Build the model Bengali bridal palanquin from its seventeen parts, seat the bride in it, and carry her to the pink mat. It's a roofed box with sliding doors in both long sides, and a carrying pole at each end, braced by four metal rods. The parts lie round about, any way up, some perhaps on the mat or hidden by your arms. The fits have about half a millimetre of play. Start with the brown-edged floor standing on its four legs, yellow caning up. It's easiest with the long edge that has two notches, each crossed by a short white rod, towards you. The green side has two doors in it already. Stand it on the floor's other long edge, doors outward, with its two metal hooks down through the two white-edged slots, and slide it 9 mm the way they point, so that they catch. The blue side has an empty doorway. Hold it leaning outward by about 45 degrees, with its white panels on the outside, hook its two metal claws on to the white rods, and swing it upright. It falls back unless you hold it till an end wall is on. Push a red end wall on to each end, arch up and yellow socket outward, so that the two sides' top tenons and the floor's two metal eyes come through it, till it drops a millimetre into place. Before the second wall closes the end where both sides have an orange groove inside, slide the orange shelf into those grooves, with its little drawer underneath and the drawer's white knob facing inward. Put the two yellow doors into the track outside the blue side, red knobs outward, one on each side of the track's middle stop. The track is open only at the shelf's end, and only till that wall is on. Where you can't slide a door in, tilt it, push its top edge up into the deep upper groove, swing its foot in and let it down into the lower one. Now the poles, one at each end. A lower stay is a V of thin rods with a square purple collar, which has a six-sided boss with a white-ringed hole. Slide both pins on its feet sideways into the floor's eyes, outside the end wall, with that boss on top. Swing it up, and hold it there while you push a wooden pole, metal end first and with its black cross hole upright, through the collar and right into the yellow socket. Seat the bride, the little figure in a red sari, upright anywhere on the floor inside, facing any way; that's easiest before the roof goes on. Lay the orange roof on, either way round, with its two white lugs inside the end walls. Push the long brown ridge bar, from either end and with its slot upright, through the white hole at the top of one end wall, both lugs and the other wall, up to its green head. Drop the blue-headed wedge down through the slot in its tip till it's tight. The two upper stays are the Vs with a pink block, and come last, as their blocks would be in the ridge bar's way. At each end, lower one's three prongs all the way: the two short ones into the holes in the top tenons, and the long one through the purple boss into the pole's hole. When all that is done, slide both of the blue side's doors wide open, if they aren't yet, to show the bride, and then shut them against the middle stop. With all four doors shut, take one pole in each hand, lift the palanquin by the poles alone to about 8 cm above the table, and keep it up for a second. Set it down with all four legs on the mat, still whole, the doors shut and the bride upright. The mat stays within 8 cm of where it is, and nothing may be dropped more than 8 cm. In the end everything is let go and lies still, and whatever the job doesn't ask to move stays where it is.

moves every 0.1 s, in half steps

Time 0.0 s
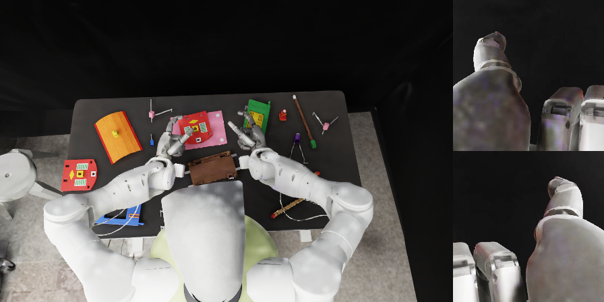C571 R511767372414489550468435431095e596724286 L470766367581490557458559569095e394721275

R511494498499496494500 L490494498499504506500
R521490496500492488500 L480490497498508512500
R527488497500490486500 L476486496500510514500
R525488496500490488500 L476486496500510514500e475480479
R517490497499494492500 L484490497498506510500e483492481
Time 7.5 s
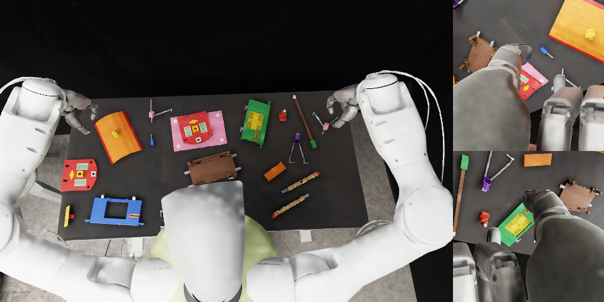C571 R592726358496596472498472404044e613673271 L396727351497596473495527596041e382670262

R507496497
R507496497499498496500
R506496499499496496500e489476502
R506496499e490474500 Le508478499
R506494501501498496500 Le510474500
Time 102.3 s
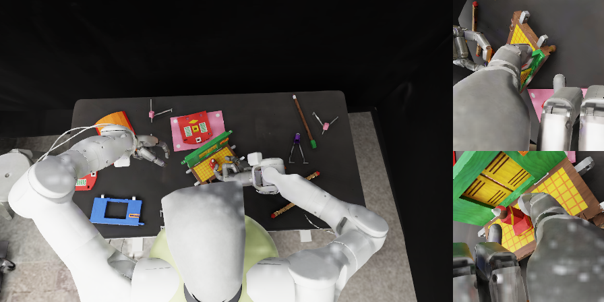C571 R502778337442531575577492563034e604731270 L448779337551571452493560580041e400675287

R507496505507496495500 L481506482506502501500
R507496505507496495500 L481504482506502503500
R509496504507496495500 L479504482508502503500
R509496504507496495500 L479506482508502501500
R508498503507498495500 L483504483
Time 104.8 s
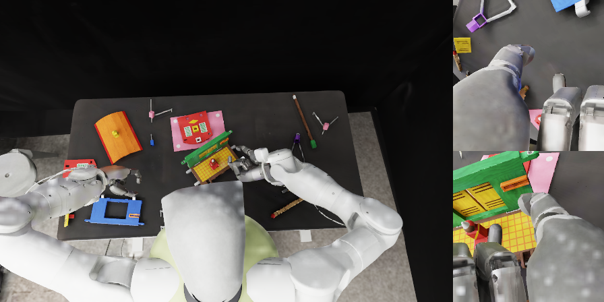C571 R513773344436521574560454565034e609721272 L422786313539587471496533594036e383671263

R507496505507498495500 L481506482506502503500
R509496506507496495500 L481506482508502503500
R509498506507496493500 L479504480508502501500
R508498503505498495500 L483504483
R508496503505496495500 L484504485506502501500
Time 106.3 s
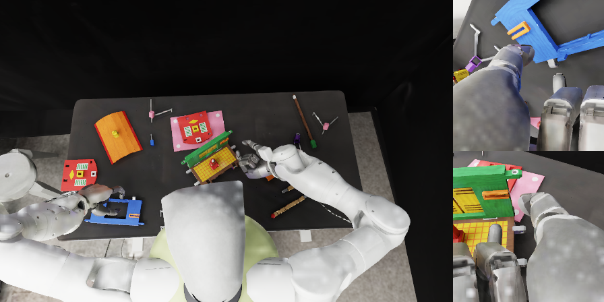C571 R519770349432517571546434559034e611715273 L406790298532594485500516599036e381669257

R509496504507496495500 L481504480506502503500e508494512
R507496505507496495500 L481504480508502503500e507496516
R509496506507498495500 L479506480506502503500
R509496506507498495500 L479506480506502501500
R507498505505496495500 L483506483506502501500
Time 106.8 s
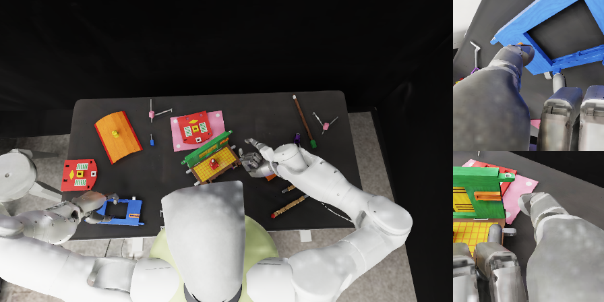C571 R521769350431515571541428556034e612714272 L401791293530595490502510600036e381668258

R507498505505496495500 L483506483506502503500
R509498504507496495500 L481506482506502503500
R509496504507496495500 L479506482508502501500
R507496505507496495500e503484505 L481506480508502501500
R507496505507496495500e501484504 L481506480506502503500
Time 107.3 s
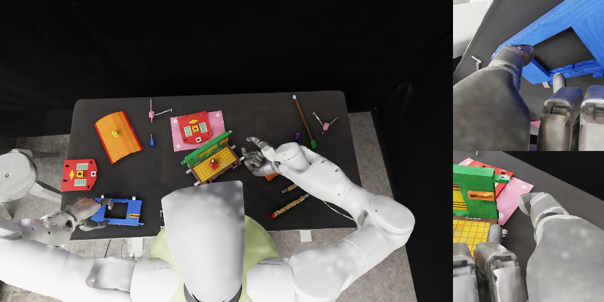C571 R524769351429514569535422552034e612712273 L396793289527596496504503600036e380670256

R509496506507496495500 L479506482506502503500
R509496506507496495500 L479506480506502503500
R507496505507498495500 L483504481506502501500
R513494508512496492500 L492502490
R520492512517492487500
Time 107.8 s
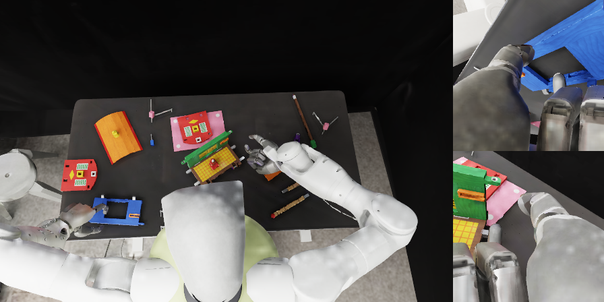C571 R527767353427513567527416546034e613710272 L392794285526597499505499600036e379671255

R524492512519490487500
R522492514519490487500
R522490514517492487500
R522490514517492487500
R522492514519490487500
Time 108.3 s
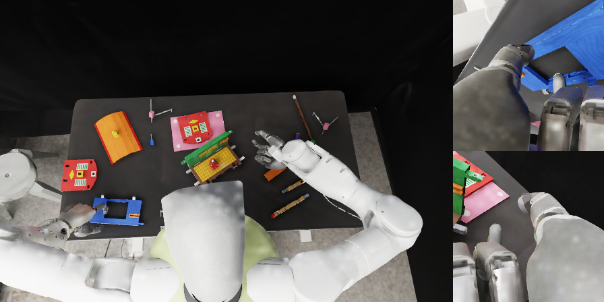C571 R532765357423512563512406533034e614707271 L392794285526597500505499600036e379671255

R522492514519490487500
R522492512519492487500
R522490512519492485500
R522490514517490485500
R522492514517490487500
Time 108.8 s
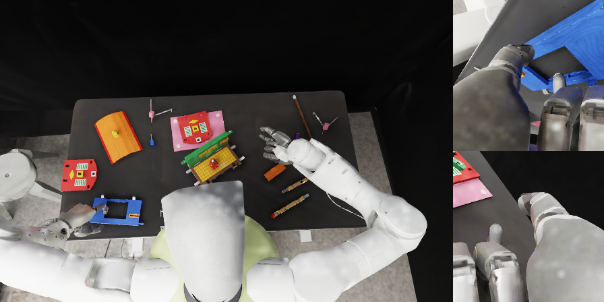C571 R538762361419512558497401516034e615705270 L392794285526597500505499600036e379671255

R522492514519492487500
R522492514519492487500
R522490514517490487500
R522492512517490487500
R524492512519492487500
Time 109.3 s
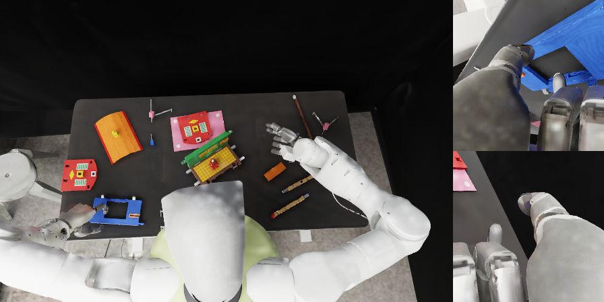C571 R544760364416512553484401498034e616703269 L392794285526597500505499600036e379671255

R524492514519492487500
R522490514519490485500
R522490514519490485500
R522492514517492487500
R522492514517492487500
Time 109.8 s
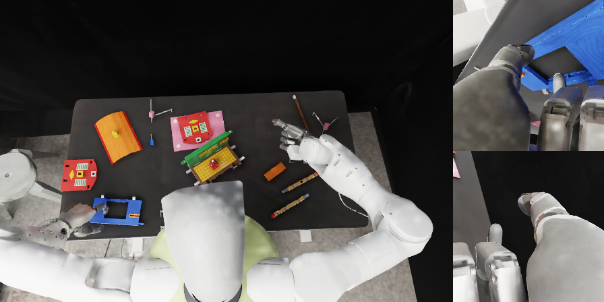C571 R549758368414515549473405481034e617702268 L392794285526597500505499600036e379671255

R522492514519490487500
R522492512519490487500
R522492512517492485500e500488502
R524492514519492485500e500488502
R522490516519490487500
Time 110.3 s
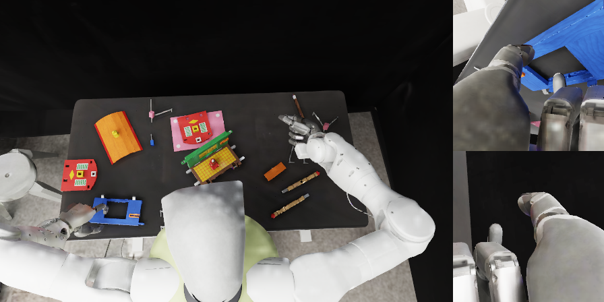C571 R556755372412518544463416461034e617700268 L392794285526597500505499600036e379671255

R522492514517490487500
R522492514519490487500
R522492512519492487500
R520492512517492487500
R518492511515492486500
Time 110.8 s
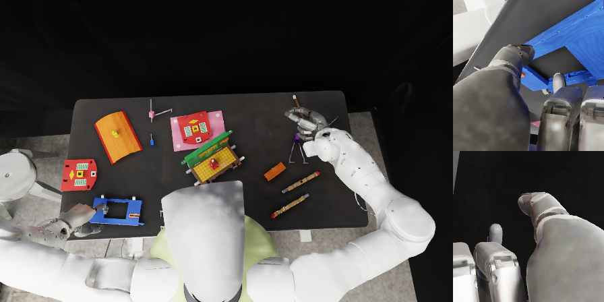C571 R562753375411523540457429445034e617700269 L392794285526597500505499600036e379671255

R516494511514492488500
R515496509512494492500
R513496508510494492500
R511496508510494492500
R511496506509496494500
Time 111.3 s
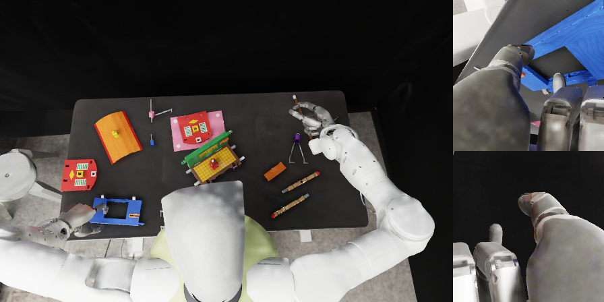C571 R565751378411526537455439435034e617699269 L392794285526597500505499600036e379671255

R511496506509496494500
R509498506507496493500
R507498505507496495500
R506498503505496497500
R506500503503498496500
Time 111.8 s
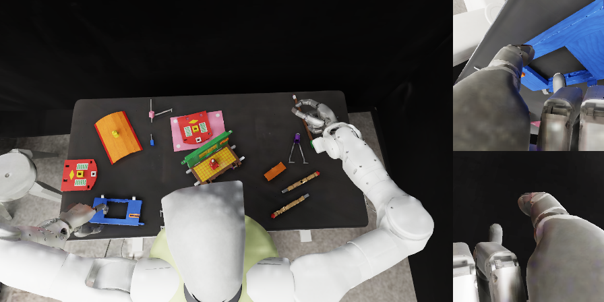C571 R568751379411528536454445430034e616699270 L392794285526597500505499600036e379671255

R506498503505498497500
R506498503505498495500
R506500503505498495500
R506500503505498497500
R506500503505498497500
